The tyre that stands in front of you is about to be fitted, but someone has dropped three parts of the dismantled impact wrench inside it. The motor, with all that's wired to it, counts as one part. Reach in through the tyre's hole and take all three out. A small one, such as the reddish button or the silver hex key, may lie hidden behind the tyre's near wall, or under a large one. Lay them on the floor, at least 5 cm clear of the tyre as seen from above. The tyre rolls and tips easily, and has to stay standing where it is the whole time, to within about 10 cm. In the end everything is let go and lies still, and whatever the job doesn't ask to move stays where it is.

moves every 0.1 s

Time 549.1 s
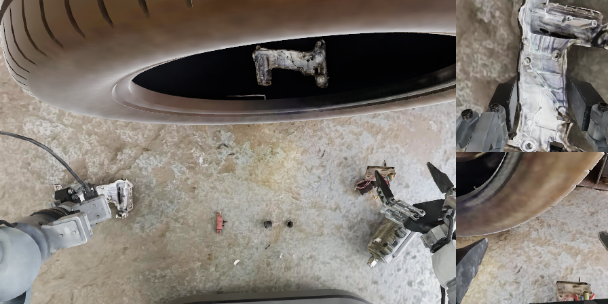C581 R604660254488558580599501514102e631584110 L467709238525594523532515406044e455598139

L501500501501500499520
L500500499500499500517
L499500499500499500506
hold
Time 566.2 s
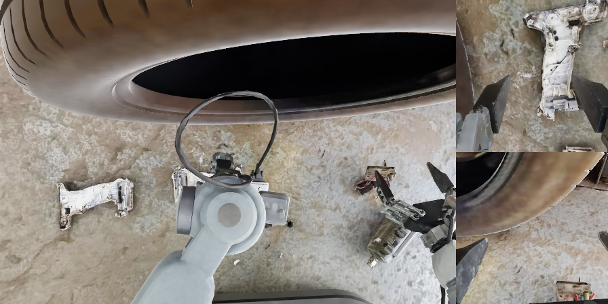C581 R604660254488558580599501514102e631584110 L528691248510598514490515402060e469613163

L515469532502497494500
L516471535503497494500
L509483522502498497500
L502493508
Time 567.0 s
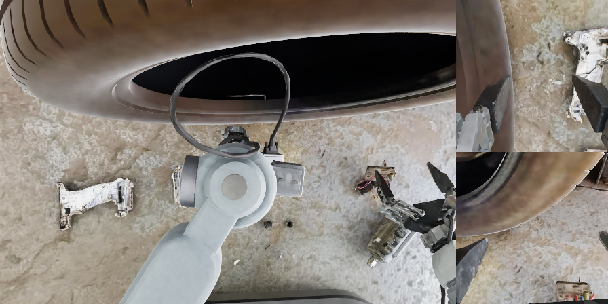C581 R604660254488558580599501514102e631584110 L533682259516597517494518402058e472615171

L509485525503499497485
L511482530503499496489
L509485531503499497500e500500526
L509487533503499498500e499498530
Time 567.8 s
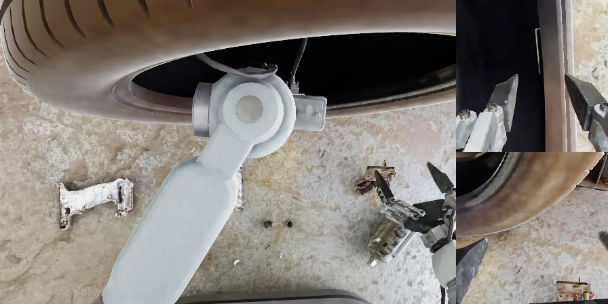C581 R604660254488558580599501514102e631584110 L541673284522595522498523403046e478615191

L505507532495498501500e503490546
L502516532491498504500
L503516524491498504500
L503519513489498504500
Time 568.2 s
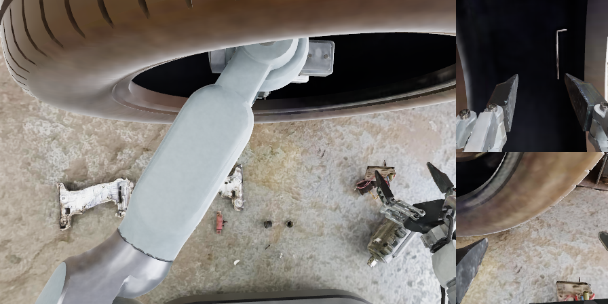C581 R604660254488558580599501514102e631584110 L542678295518598512501512401046e482611208

L503526506485498505500e512481545
L503527502484498505500e511477546
L497524501486499506500
L498519497489499504500
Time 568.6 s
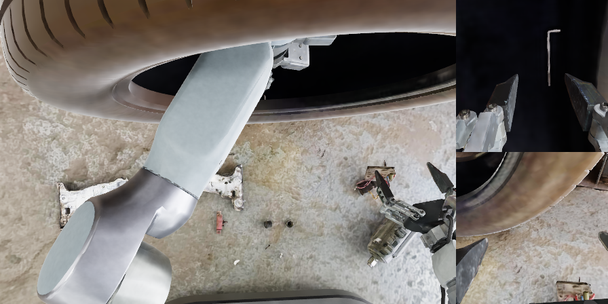C581 R604660254488558580599501514102e631584110 L544687295512599492503492400046e488604223

L500516496492499503500
L500513496493499502500e503486519
L501510496494500501500e499486518
L493509501497500503500
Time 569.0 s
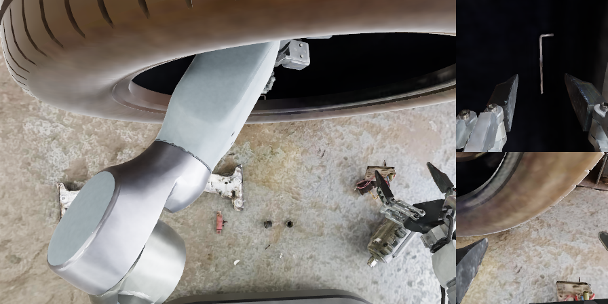C581 R604660254488558580599501514102e631584110 L545692293511598483504483402046e492599230

L496509499497500502500
L501508497496500501500
L501507498496500501500e503488513
L499506499497499501500e499488513
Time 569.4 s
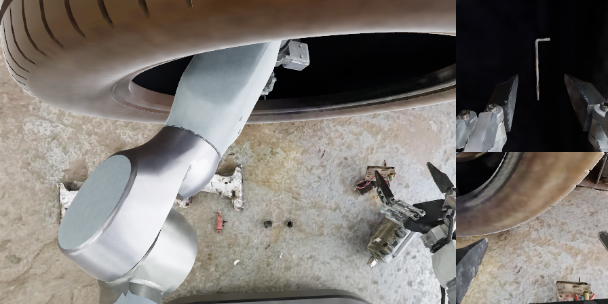C581 R604660254488558580599501514102e631584110 L546694292511597478504477403046e494597233

L493504502
L495502501
L498501500
hold
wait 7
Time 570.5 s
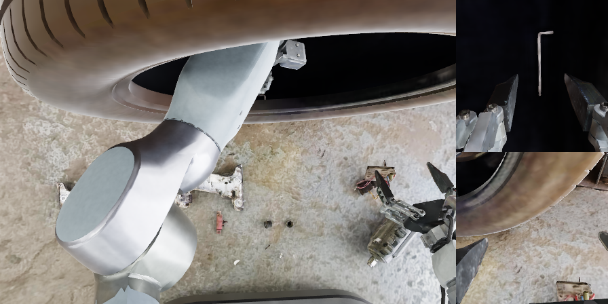C581 R604660254488558580599501514102e631584110 L545695292509597478505477403046e494595235

L500510498502500501469
L500518496503499501469
L500520492502499501478
L500513494501500501493
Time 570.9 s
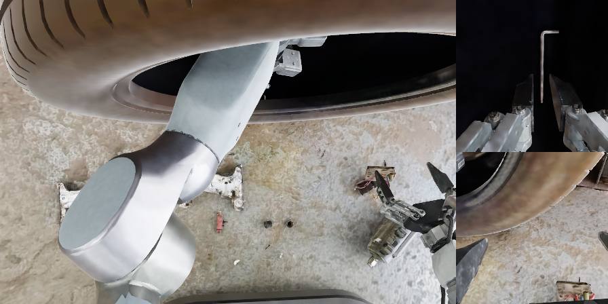C581 R604660254488558580599501514102e631584110 L544701291508598481506481402016e494597232

L501510496e498497503
L502509498e499495505
L496509499
L498508499
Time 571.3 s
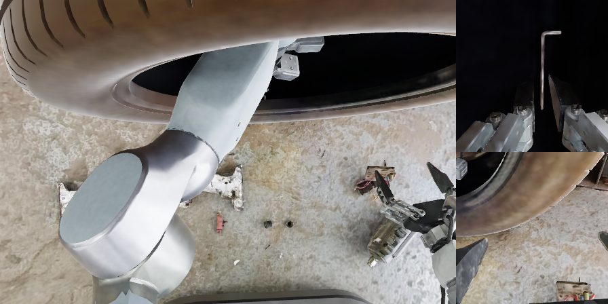C581 R604660254488558580599501514102e631584110 L544705291507598482506481402015e494597233

L502507498
L503507498
L502507497
L501505498e499497503
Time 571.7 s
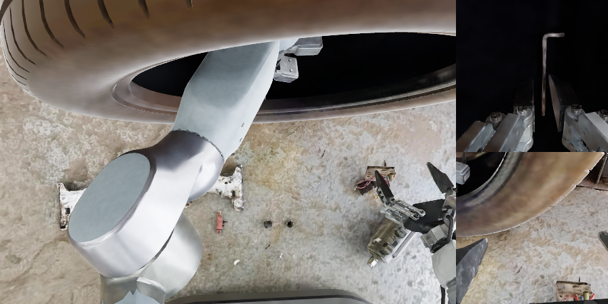C581 R604660254488558580599501514102e631584110 L545707290508598482506481402015e495597233

L501502498e498497503
hold
hold
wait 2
L500502499500500500495
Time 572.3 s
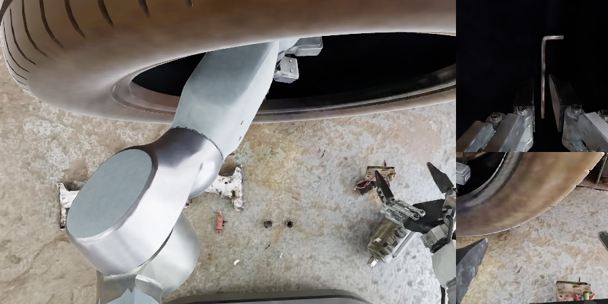C581 R604660254488558580599501514102e631584110 L545707290508598482506481402014e495596234

L500503499500500500495
L500503499500500500494
L500502499500500500495
L500502499500500500495
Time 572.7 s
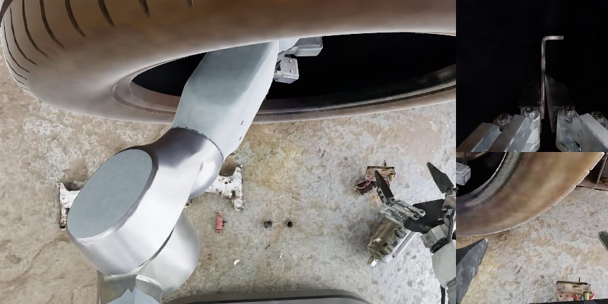C581 R604660254488558580599501514102e631584110 L545707290508598482506481402005e495596234

L500502499500500500495
hold
hold
L499486505
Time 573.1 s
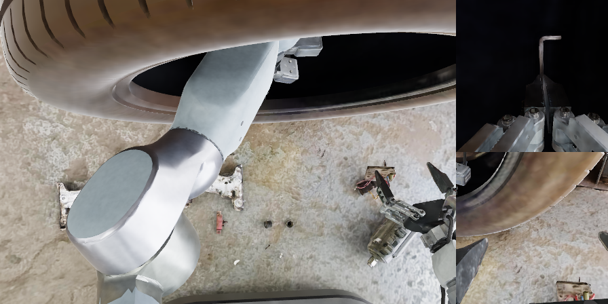C581 R604660254488558580599501514102e631584110 L545707290508598481506481402003e494596234

L498470511501500500500
L503458520509499501505
L509454523515499502500
L516454510514503498500e470503490
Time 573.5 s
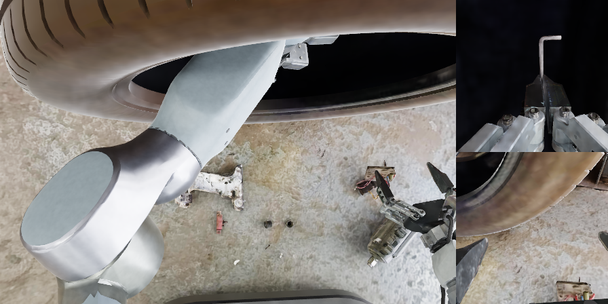C581 R604660254488558580599501514102e631584110 L545692296505600494508493401003e485596232

L518454501512505495500e480515477
L517454487510507491500
L522454475508508487500
L511471483505506493500
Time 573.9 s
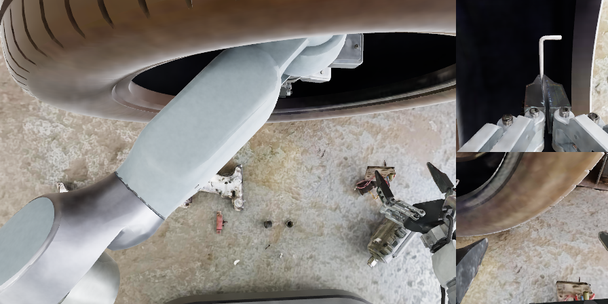C581 R604660254488558580599501514102e631584110 L550676291516599505499506400003e475600224

L506488495502502497500
L502496500
L501498501
L501498501
L501498501
L500498501
L500498501
L501498501
L501498501
L501498501
L500498501
L500498502
L500498501
L500498501
L504495487500504498500
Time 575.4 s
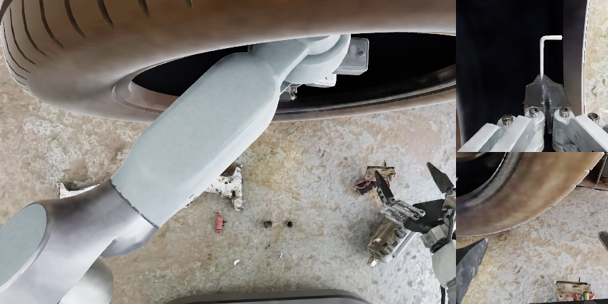C581 R604660254488558580599501514102e631584110 L552674289518598506497507400003e473601222

L509493473500507495500
L511492465500509494500
L511499465499508496500
L510506467499507498500
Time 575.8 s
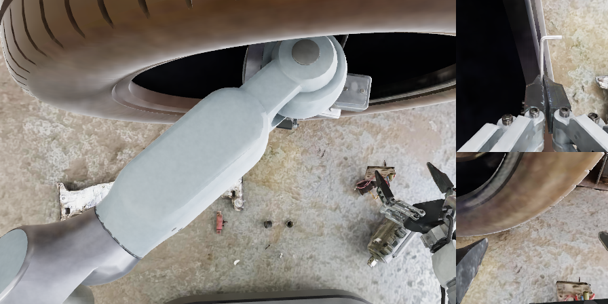C581 R604660254488558580599501514102e631584110 L556673277524597503487506401003e468603216

L510511465498507498500
L506507477499505499500
L505511481499504501500
L507516478499504502500
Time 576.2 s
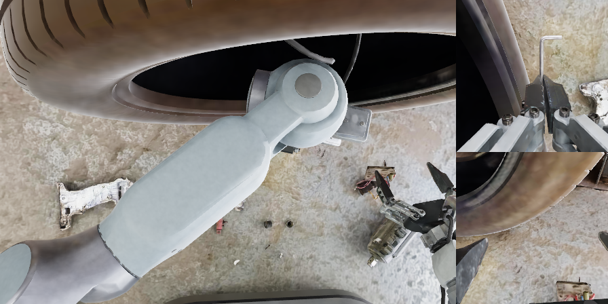C581 R604660254488558580599501514102e631584110 L558678267524597500481505402003e468605212

L510522470497505503500
L507514480498503502500
L505517484498502503500
L505524483499503504500
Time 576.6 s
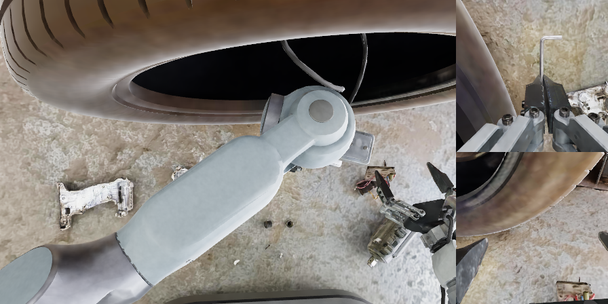C581 R604660254488558580599501514102e631584110 L561685258520598496476501403003e470606210

L508529476498504505500
L504519484498502503500
L503520490498501504500
L503527492499502506500
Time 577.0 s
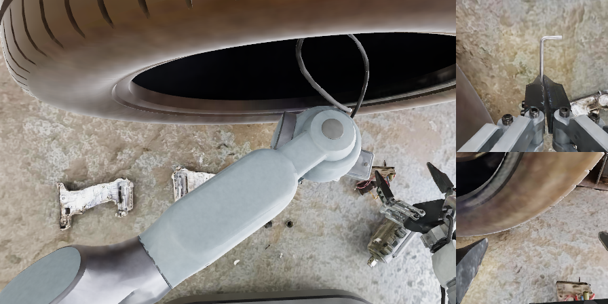C581 R604660254488558580599501514102e631584110 L563695252514599493473497404003e475608210

L505529488499502506500
L502523491499501505500
L500519495499501503500
L500516499
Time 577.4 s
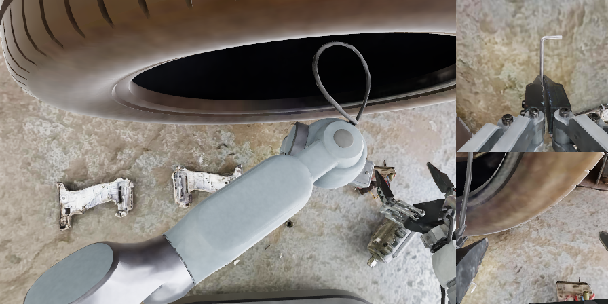C581 R604660254488558580599501514102e631584110 L564704249509599492471495404003e481610210

L499515500
L500512499
L501509499
L501507500500500501500
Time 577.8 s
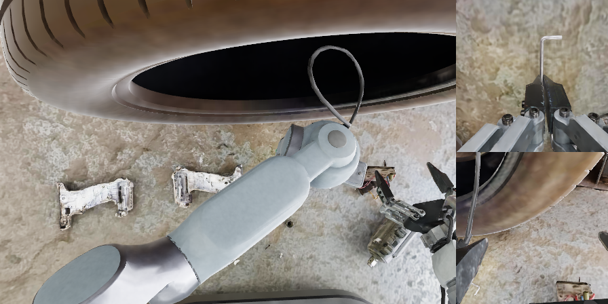C581 R604660254488558580599501514102e631584110 L564709249508599492471495404003e483611209

L501507500
L501507500
L499507500
L500504500
